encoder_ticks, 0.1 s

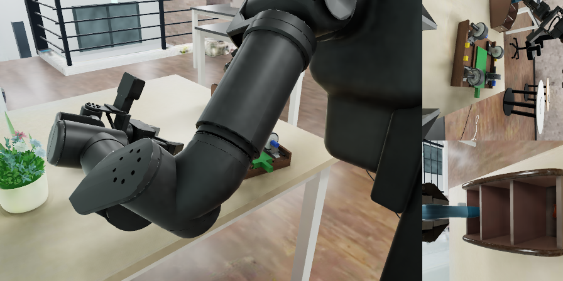R joints -62 -44 64 -87 85 -34 43, 631 -208 175, 74 5 -67, -5 100 1, 20. L joints 17 51 8 -106 25 -2 -81, 309 253 161, 0 -90 -43, -100 0 0, 97. Camera -322 627 551, 69 -54 -47, -62 -79 0
1347,1548,2773,1053,3014,1666,2538,20,2238,2624,2140,848,2328,2031,1123,97

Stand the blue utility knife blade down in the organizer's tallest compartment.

1365,1558,2786,1069,3036,1689,2522,0,2238,2624,2140,848,2328,2031,1123,97
